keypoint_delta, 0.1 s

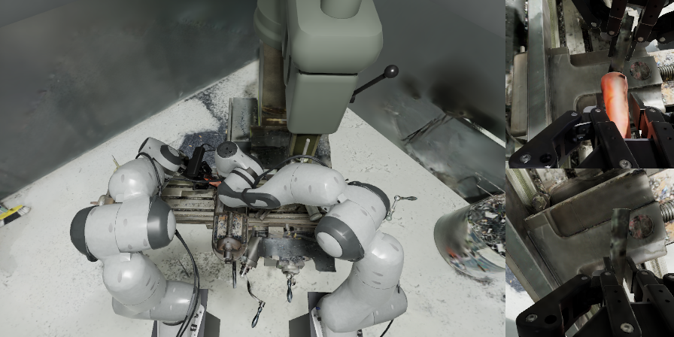R -95 1087 550, -4 100 9, -42 6 -90, 16. L -165 1085 573, 67 74 -8, -18 6 -98, 30. Camera 1263, 0 86 51, 100 -1 0

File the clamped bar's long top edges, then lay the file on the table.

R500500500493501485507499514 L501500501505498529494502470
